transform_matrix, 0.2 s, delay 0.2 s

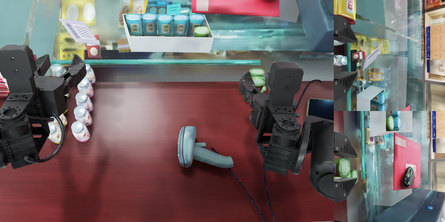R 506 -235 170, 80 -5 -59, -6 -100 1, 39. L 518 209 230, 82 0 -57, 0 -100 0, 56. Camera 149 2 868, 37 -3 -93, -1 -100 2
right matrix: 0.593 -0.057 0.803 0.506 -0.023 -0.998 -0.053 -0.235 0.805 0.013 -0.593 0.170; gripper: 0.039
left matrix: 0.571 0.003 0.821 0.518 0.003 -1.000 0.001 0.209 0.821 0.002 -0.571 0.230; gripper: 0.056

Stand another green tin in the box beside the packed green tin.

right matrix: 0.571 -0.040 0.820 0.539 -0.026 -0.999 -0.031 -0.181 0.820 -0.004 -0.572 0.230; gripper: 0.029
left matrix: 0.570 0.003 0.821 0.518 0.003 -1.000 0.001 0.209 0.821 0.002 -0.570 0.230
